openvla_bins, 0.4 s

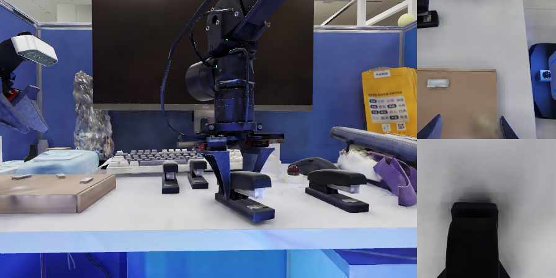R 40 76 401, 2 100 2, 93 -2 37, 31. L -255 -16 397, 71 71 4, 3 2 -100, 46. Camera 117, 0 -100 -4

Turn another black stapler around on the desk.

121 128 120 126 36 124 0 128 128 128 128 128 128 134
